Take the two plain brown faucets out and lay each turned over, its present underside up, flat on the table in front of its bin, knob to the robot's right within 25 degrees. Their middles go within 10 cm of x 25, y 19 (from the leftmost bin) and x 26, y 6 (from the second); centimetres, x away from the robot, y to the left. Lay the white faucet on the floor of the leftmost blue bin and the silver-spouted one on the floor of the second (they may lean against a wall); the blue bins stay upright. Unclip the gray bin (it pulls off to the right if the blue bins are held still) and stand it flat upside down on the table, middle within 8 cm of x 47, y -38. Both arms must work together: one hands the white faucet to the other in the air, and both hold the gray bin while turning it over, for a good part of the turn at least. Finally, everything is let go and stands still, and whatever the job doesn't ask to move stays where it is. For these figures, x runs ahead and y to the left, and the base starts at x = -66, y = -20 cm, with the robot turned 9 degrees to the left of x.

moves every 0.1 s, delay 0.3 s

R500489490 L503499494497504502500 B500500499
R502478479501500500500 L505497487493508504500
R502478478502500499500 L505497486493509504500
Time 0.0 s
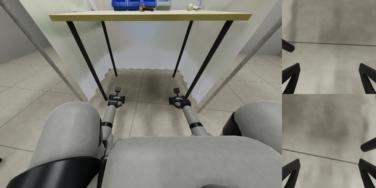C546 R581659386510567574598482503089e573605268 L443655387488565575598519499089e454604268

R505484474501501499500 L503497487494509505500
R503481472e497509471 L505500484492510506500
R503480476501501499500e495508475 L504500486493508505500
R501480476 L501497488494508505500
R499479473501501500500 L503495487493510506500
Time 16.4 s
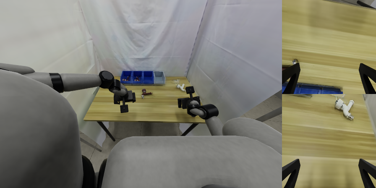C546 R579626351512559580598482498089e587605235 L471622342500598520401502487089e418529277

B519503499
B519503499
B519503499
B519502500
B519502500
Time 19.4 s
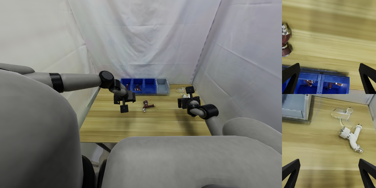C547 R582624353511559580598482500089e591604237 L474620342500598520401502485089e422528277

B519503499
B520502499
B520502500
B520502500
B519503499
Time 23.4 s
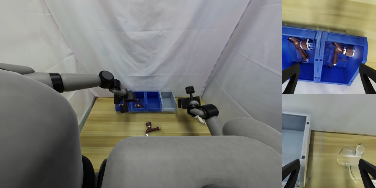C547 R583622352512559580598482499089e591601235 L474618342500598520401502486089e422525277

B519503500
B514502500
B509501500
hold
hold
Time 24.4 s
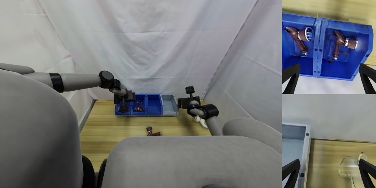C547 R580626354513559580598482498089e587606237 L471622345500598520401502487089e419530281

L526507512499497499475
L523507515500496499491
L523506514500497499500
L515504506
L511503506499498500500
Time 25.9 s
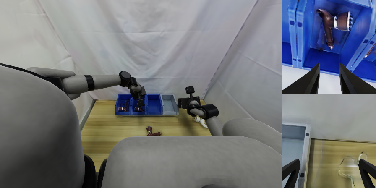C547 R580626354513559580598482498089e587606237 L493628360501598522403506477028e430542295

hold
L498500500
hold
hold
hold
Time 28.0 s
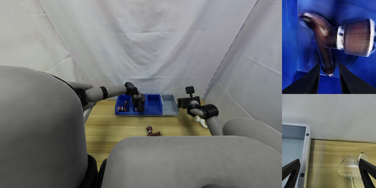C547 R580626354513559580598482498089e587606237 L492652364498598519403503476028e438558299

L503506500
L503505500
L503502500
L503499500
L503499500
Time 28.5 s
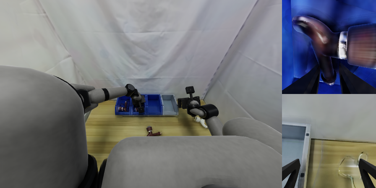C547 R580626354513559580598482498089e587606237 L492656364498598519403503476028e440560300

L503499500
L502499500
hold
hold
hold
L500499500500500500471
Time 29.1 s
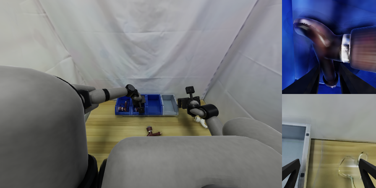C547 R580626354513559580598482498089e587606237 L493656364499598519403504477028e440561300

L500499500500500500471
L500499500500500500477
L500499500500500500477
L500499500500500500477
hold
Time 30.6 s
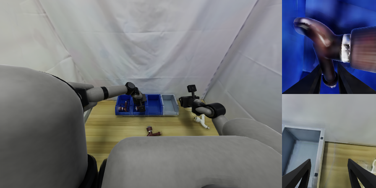C547 R574623354491559580599500512056e592602237 L495650364501598520403506477023e438557300

R487494499499489516500 L497461501
R492497500499493509500 L497472502
R495497501499494508500 L499473502500499499490
R490494501500491511500 L501468499498498496490
R493493502501493510500 L501468500499498496490
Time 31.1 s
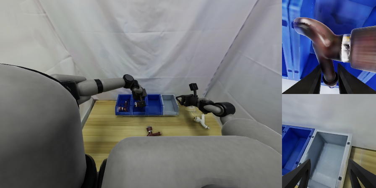C547 R567620354459553574591526532056e594601236 L495635364501598520403506477023e435549299

R491492502500492511500 L504476504499496492490
R489491501499489514500e512489508 L509488500496495486490
R488490502500488516500e514488510 L512493499495494482490
R487490502500488515500 L512494498494494481490
R486492501499488516500 L512494498495494481490
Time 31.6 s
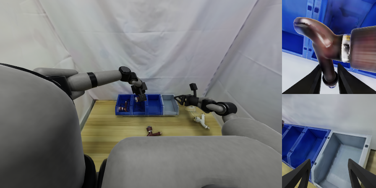C547 R561618353439544566579543544056e596599238 L497623365511598518405516473023e432544297

R487489502500488516500 L511493500495493482490
R488489502501488515500 L512494499495493482490
R487489502500488515500 L513493500495494481490
R488489502500488516500 L512493500495494481490
R488488502500488516500 L512493500495493482490
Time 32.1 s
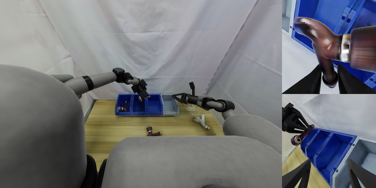C547 R554614353416523550552563558056e601595244 L504619365541590513418543462023e429549295

R489488503500489515500 L513492500495493482490
R488487503501489515500 L513492500495494481490
R488487504501488516500 L512492500495494481490
R487488503501488516500 L512493500495494481490
R488488504501489516500 L514492500495494481490
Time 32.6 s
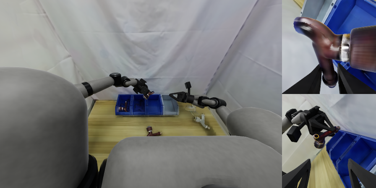C547 R547610353404498529518574565056e601593254 L511615366567573513441564450023e427555293

R487487503501489516500 L513491501495493481490
R492491503501494509500 L515490500495494481490
R498494503501498503500 L516490500495495480490
R501497503 L515490501495494480490
R501498502 L515491501495494481490
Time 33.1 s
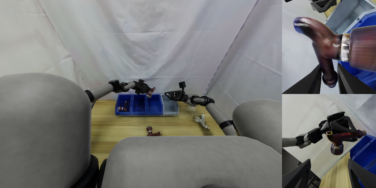C547 R540606353405471510484575564056e598593265 L516612367585549518470574439023e427563290

L515490500495494481490
L515489501495494480490
L514490500495495482490
L512492501496495485490
L509492502497496487490
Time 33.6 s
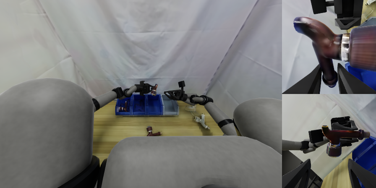C547 R540605353405470508482574565056e597593266 L523608367595521525502574433023e430573288

L505494502498498492490
L505494501498498493490
Re504494501 L506492502498497490490
Re505494501 L508492501498497488490
L508494500497497490490
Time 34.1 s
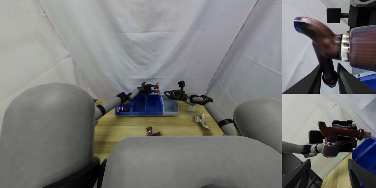C547 R540605353405470508482574565056e597593266 L527606368595503530520568430023e434581287

L504495501498498494490
L501495502
L500495502
L500495501
L500496501
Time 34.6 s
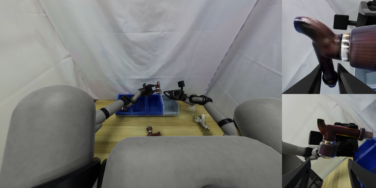C547 R539604353405469508481574565056e597592267 L529605368594492534531563429023e437585286

L500496501
L500497501
L500498501
L501498500
L501498500
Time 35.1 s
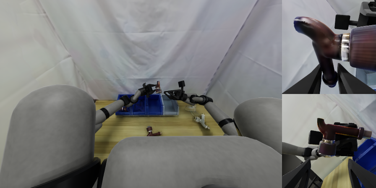C547 R540604354405469508482574565056e598592266 L529604368593491535532563429023e437585286

hold
R488495500497503499500
R479491500494506498500
R476489495494504499500
R482495496494504499500
R490498497497502499500
R490495498
R490496499
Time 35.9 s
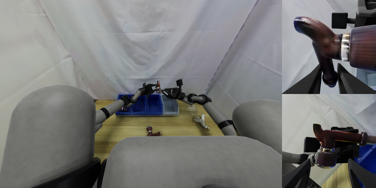C547 R533602355405474518490578562056e597593264 L529604368593491535533562429023e438585286

R489494499
R489495499
R489495499499499501500
R489495499
R490493499
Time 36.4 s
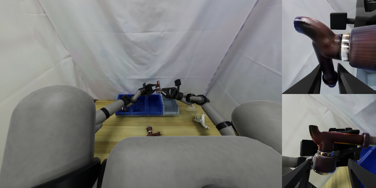C547 R530601355405475520492579561056e596595263 L529604368593491535533562429023e438585286

R493494499
R495495498
R496496498
R496496498
R496496497
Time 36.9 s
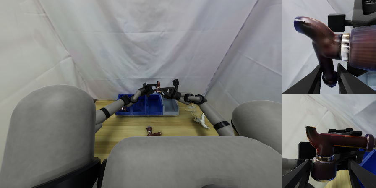C547 R527601356405475520492580560056e595596263 L529604368593491535533562429023e438585286

R497496498
R498498498
hold
hold
hold
hold
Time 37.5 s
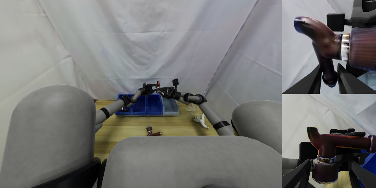C547 R526600355405474520491580560056e594596263 L529604368593491535533562429023e438585286

hold
R500499500500501500460
R500499500500501500460
R500499501500500499460
R501501501500500499463 L501499498
R501500501500501500463 L501499499
R501500500500500500463 L501498499
L501498499
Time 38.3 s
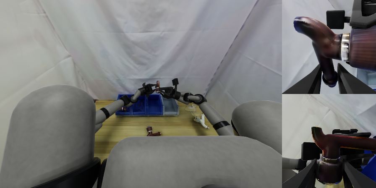C547 R526599355405474519490579560037e594596263 L529604369593491535533562429023e438585286

L501498499
hold
L500498500
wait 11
L501499499500500500514
L501499499500500500507
L500499500500500500506
R499497500 L498503502
R499497500 L498503502
R499497500 L499502501
R500498500
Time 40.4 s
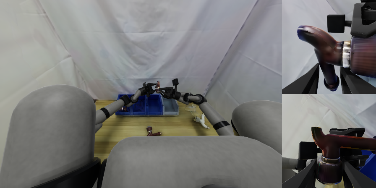C547 R526600355405474519491579560037e594596263 L530603368593490535533563429031e437585285

hold
R499498500 L485502496500500501500
L471504491501501502500
L462507488501501503500
L475506493
L484505495503504508500
L484506497506508513500
R494505490502497494490 L480506500508509517500
R488511481505493487490 L477508503508507518500
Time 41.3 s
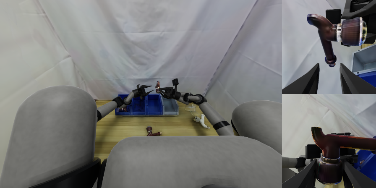C547 R526600355405474519491579560037e595596263 L518606365594494533529565430030e431581283

R485513477507491484490 L481508499508509517500
R488514478507491484490 L482508500508509517500
R487511478508491484490 L480508502508508517500
R487510479508491484490 L481506501508508517500
R487511479508492484490 L480508500507508517500
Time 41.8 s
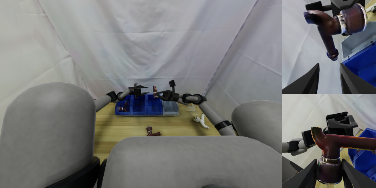C547 R521605348401490510498577564037e597594263 L511609363597515518500577436030e428575285

R488512479508492484490 L479508500508508517500
R487512479507491484490 L479508501508508518500
R488512480507491484490 L479507501507508518500
R488511480508491484490 L478506501507507518500
R489511480508491484490 L477506502507506518500
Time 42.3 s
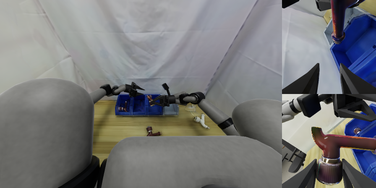C547 R513612336402517494507567574037e601589264 L503614363591540508469580450030e427569288

R488511480508492484490 L477507500507506518500
R489511481508492484490 L479505500508507518500
R488511480507491485490 L478505500507507518500
R488511482508491485490 L477506500507506519500
R488509483508492485490 L478505499507506519500
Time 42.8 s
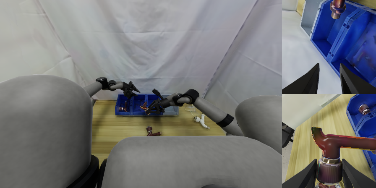C547 R506620325412545483512555583037e602585268 L493619363576565504440572464030e425563290

R486507483509492485490e492488521 L478506499507505519500
R486508483509491485490e489487524 L476508499506504519500
R488509486509491485490 L475507499506504519500
R488510488509492485490 L475506500507504519500
R487511486508492485490 L476506500507504519500
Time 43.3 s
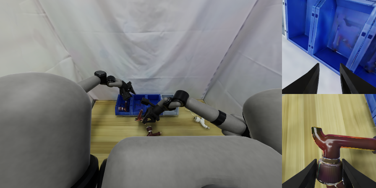C547 R500628312432569477511542590037e599581275 L483622362552585506417553479030e423557289

R486516484507492485490 L476506499506504519500
R486521487508493486490 L476506499506504519500
R491514494505496492490e481497515 L484502500504502512500
R495513500503498498490e492494509 L487501500503502509500
R499517507503500499490 L486502500504502510500
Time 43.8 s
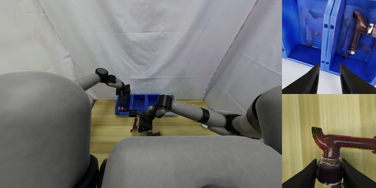C547 R494637302457588478506527596037e589581285 L472626362524596513404525491030e420553287

R501522503 L487502500504502510500
R500517500 L489502500503501509500
R498510500 L490501500502501507500
R498508500 L494499500501501503500
R498508500 L495498500
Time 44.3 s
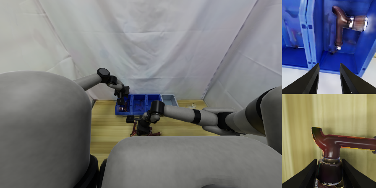C547 R493646302464591480506523597037e585581288 L467628362509598518401510496030e419552286

R499508500e497497503 L496498501
R499507500e498497503 L497498500
R499506501 L498498500
R498505504 L498498501
R499505503 L498498501
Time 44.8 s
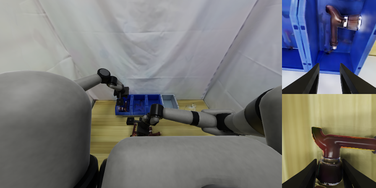C547 R493651300463591480506524597037e584582287 L465629362506598519400507496030e419552286

R499502502 L499498500
hold
hold
hold
R502501501
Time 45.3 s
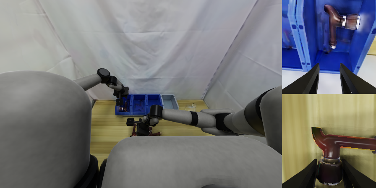C547 R492653301463591480505524597037e583582288 L465628362505598520400506497030e419552286

R502501501
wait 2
R501500501500500499522 L499514503499499502500
R501500501500500499522 L497528507498499503500
R501501500500500499520 L498529506498499503500
R499497498 L503530500
R499497498 L503531501
R504485502 L503532500
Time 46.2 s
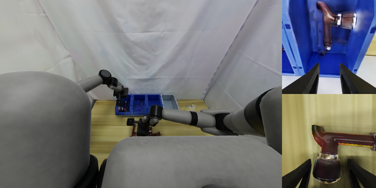C547 R493654302463591481506523597056e583582288 L462634364501598519400501496030e421555287

R508475504 L502530498
R510472506 L504522500
R510486507 L504512501
R508489502 L504509500
R507486502 L502508501
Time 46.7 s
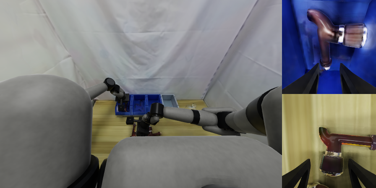C547 R493648302462590480504523597057e585580288 L462648364499598518400500497030e425563289

R507485504 L501509501
R506488504 L502508501
R505490501 L502507501
R504491501e504488504 L502506501
R505491503e504486505 L502506500
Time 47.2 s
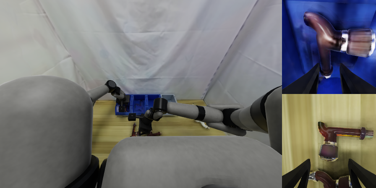C547 R496642304462591481505523597057e588576289 L462652364500598518400500497030e426566289

R506491506 L502506501
R504493503 L502506501
R502495501 L502504500
R501496500 L503502500
R501497500 L502501500
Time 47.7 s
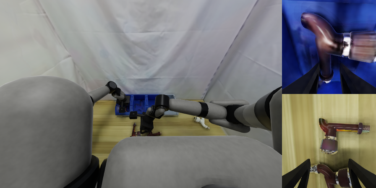C547 R498639304463591480505524597057e589572291 L462654364500598518400500497030e427567289

R501497501 L502501500
R501497501 L502502500
R501497501 L502501500
R500498501
hold
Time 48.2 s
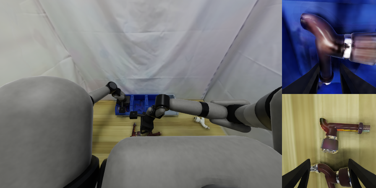C547 R498638304463591480505524597057e590572291 L462655364500598518400501496030e427567289

hold
L500500500500500500470
L500499500500500500470
L499499500500500500477
L500499500500500500477
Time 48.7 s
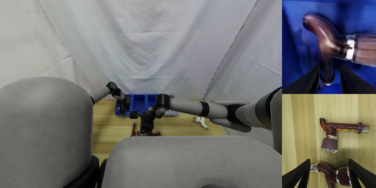C547 R498638304463591480505523597057e590571290 L463655364501598518400501496027e427568289

L500499500500500500477
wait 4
R507493508497503507500 L503491500
R514487517494506514500 L506483500
R524488521493508515500 L506475500
R524490517491507515500 L501470503
R521490513490507516500 L498470502
R522490516491508515500 L498471500
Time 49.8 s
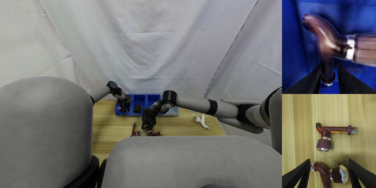C547 R501633311450584479507527596057e596568287 L466652364503598518400503496023e427567289

R524494516491508514500 L498466499
R521494515491507514500 L497462500
R515498509494505509500 L497471501
R513497508494504509500 L501472500499500499490
R513491512493505512500 L507468497497499496490
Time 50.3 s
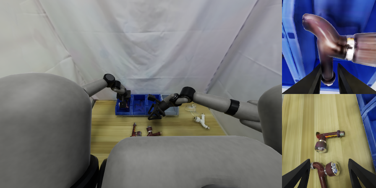C547 R510625320425562477507543590057e607562278 L466638364503598518400504495023e423559289

R516496513495506509500 L506471499498499496490
R517495512494506511500 L511480502498497492490
R517491514492506515500 L517489500495494486490
R522492520491508515500 L522491500494493483490
R521490519491507516500 L523492500494493482490
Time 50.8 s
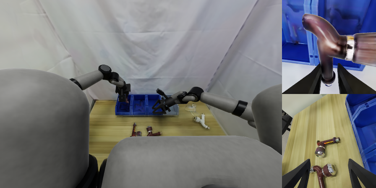C547 R516620327413545479506551586057e610562275 L469624365509598516401510493023e422552289

R520489518492507517500 L527491500494493481490
R520490519492508517500 L527491500494493481490
R519490518491507516500 L525491500494493482490
R517489518491507517500 L526492500494493482490
R517488519492507517500 L526491501494493482490
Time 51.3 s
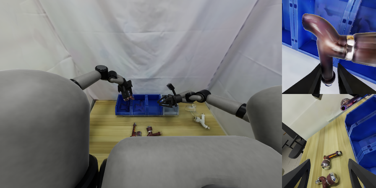C547 R527614338402516486499564577057e611565273 L479620365535593509409537478023e422553289

R518489519492507517500 L526491500494493481490
R518489520492507517500 L525490500494493481490
R518489519491507517500 L525491500493493481490
R510496510494504510500 L525491501493492481490
R502502501497501503500 L525490501494492481490
